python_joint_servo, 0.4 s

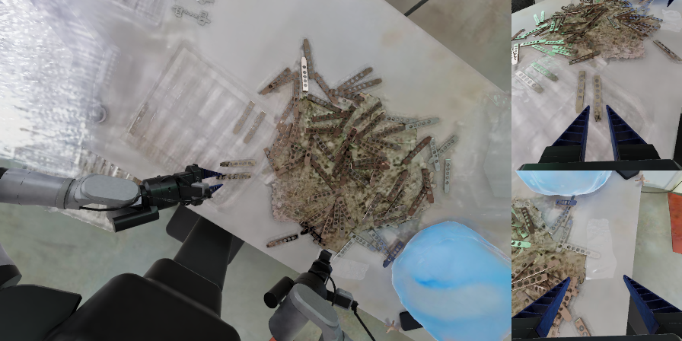R joints -59 -76 92 -144 -39 101 78, 194 -371 81, 15 -58 -80, -96 -26 1, 103. L joints -21 70 -69 -132 -5 28 41, 257 81 50, 45 -62 -64, -82 -58 0, 34. Camera 449 70 756, -15 -10 -98, 54 -84 0
right.servo_j([-1.028, -1.321, 1.603, -2.509, -0.684, 1.760, 1.359])
right.gripper.move(0.103)
left.servo_j([-0.371, 1.229, -1.202, -2.306, -0.093, 0.480, 0.711])
left.gripper.move(0.034)

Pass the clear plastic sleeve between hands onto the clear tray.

right.servo_j([-1.017, -1.350, 1.641, -2.506, -0.641, 1.751, 1.367])
left.servo_j([-0.376, 1.237, -1.200, -2.323, -0.087, 0.492, 0.710])
